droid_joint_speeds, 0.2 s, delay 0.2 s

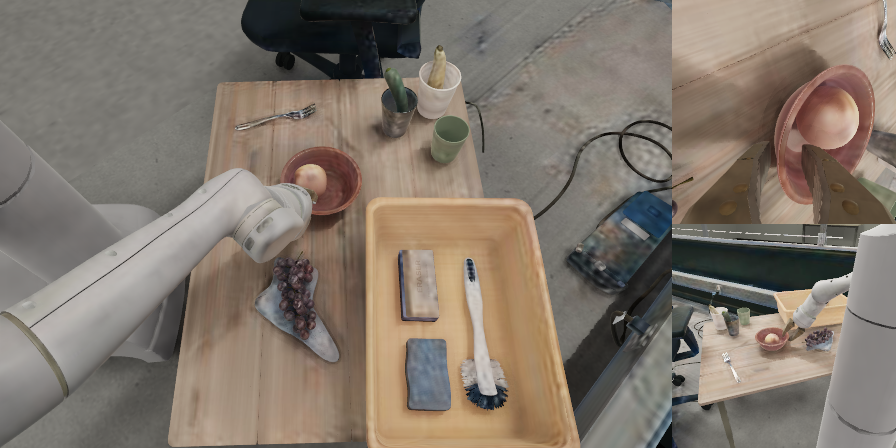R joints -28 51 63 99 -36 31 -114, 506 -14 57, 23 52 -82, 33 75 57, 43. Camera 543 -423 774, 2 46 -89, 100 -6 -1

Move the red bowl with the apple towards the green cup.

[-0.09, -0.06, 0.05, -0.01, 0.14, 0.08, -0.14, 0.71]
